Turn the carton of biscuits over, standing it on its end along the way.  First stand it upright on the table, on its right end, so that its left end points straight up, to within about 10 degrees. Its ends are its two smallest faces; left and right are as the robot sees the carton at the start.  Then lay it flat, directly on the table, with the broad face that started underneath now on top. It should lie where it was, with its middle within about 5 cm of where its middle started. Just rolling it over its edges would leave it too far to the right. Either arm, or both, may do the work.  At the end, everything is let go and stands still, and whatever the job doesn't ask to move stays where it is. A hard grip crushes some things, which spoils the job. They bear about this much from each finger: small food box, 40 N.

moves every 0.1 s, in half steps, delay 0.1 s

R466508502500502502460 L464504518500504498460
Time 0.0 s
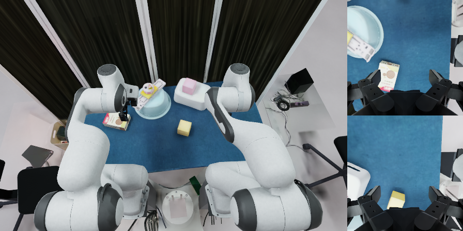C562 R556731378499600499505499400085e561646260 L435728378501600501501501400085e434645259

R430518504501504506460 L428506537499506494460
R374534507501508510460 L371520566499512490463
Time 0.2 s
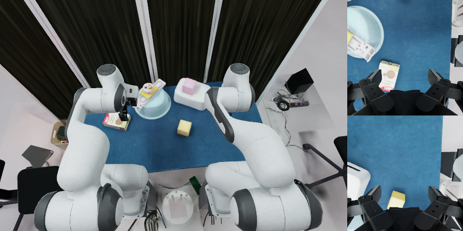C562 R555731378499600499505499400076e561646260 L434728379502600501501501400074e434645259

R330550506499510512460 L323538588495514489479
R305564507499512512468 L301568602493516489495
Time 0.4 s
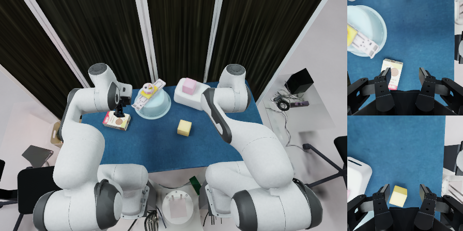C562 R547732379496600501503501400048e561645261 L426728382505600504498504400048e433644262

R300572508497514512479 L296592609489518489500
R302576512495514513494 L309626607487520492500
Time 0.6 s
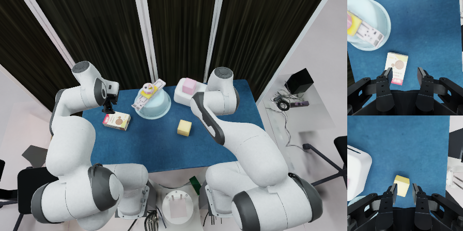C562 R532735379493600503500503400025e561644263 L412731388510599504495505400045e431641272

R304576513493514513500 L327650605487520492500
R304576515494514515500 L358678596488518487500
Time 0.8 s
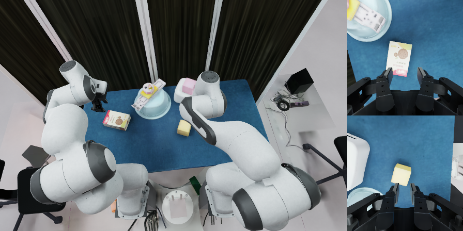C562 R518739380490599504497504400022e561642268 L397739394512599502490503401045e428638286

R301574518494514515500 L379696585490518487500
R297576518492514515500 L407700566490518487500
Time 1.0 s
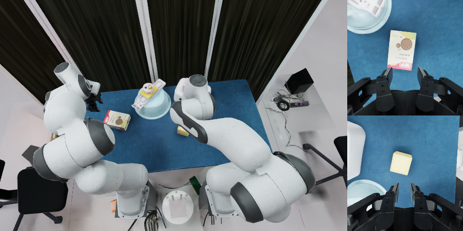C562 R505744380487599506493505400022e559640275 L387750400516599500486502401045e426638303

R295580517492514517500 L426694551493516489500
R295584517492514517500 L448662538493514491500
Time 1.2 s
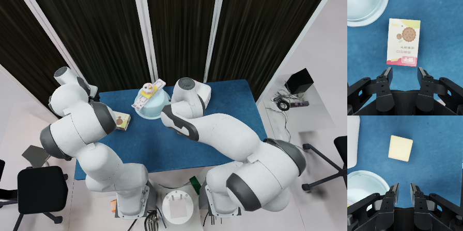C562 R495747381485599507491505401022e556638281 L382761404518598498483502402045e424640316

R295588517492514517500 L465632530497512492500
R297592516492514517500 L479590527499508492500
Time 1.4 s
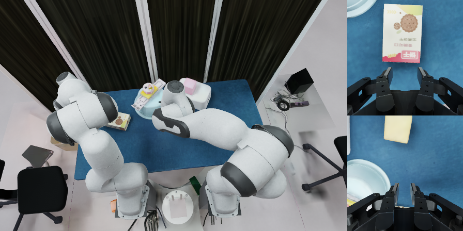C562 R477752382480598508486505401022e551637293 L377777406521598494478499402045e422646331

R297596518492512517500 L488560522501506494500
R301606520492512517500 L492532517502502496500
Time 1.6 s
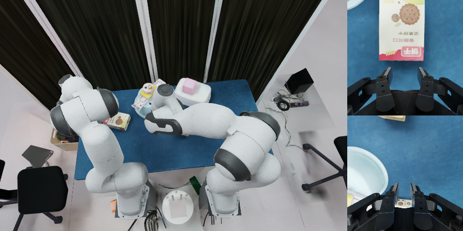C562 R467756383478597509483505402022e548638301 L376783406521597493476498403045e421649337

R301614522492512517500 L494518515
R321618521494512515500 L497510512
